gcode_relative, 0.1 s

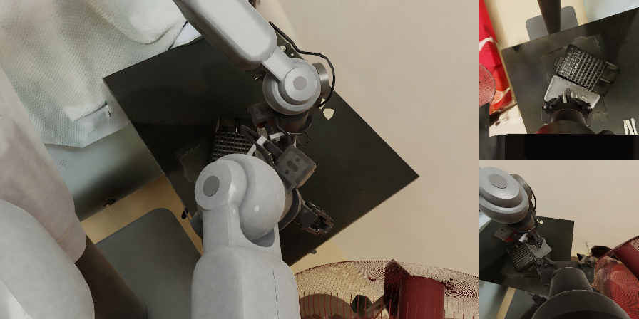R 407 -205 175, 53 10 -84, 18 -98 -1, 89. L 475 -55 25, -1 2 -100, 26 97 2, 12. Camera 123 -398 850, 30 42 -86, 82 -57 1

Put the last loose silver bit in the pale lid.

T2 G91 G1 X-0.2 Y0.6 Z17.0 A0.1 B1.0 C-0.1 S14.9
